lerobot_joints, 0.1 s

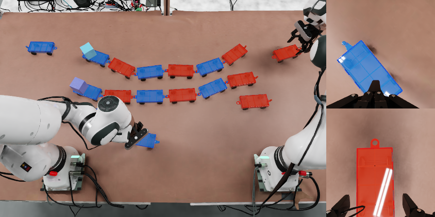R joints -2 47 -24 -85 30 117 -146, 641 -738 66, -7 20 -98, 95 31 -1, 88. L joints -37 -6 -39 -163 -34 159 96, 106 166 89, -12 -11 -99, -64 77 -1, 0. Camera -93 17 1041, 34 1 -94, 0 -100 -1
{"right_j1.pos": -2.2, "right_j2.pos": 46.8, "right_j3.pos": -24.4, "right_j4.pos": -84.8, "right_j5.pos": 30.0, "right_j6.pos": 117.3, "right_j7.pos": -145.5, "right_grip.pos": 99, "left_j1.pos": -36.6, "left_j2.pos": -5.7, "left_j3.pos": -39.3, "left_j4.pos": -162.5, "left_j5.pos": -34.4, "left_j6.pos": 159.3, "left_j7.pos": 96.0, "left_grip.pos": 0}

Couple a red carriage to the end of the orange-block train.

{"right_j1.pos": -2.7, "right_j2.pos": 47.8, "right_j3.pos": -24.1, "right_j4.pos": -84.4, "right_j5.pos": 30.1, "right_j6.pos": 117.9, "right_j7.pos": -146.3, "right_grip.pos": 100, "left_j1.pos": -35.8, "left_j2.pos": -1.3, "left_j3.pos": -39.7, "left_j4.pos": -162.3, "left_j5.pos": -32.4, "left_j6.pos": 163.0, "left_j7.pos": 95.2, "left_grip.pos": 1}
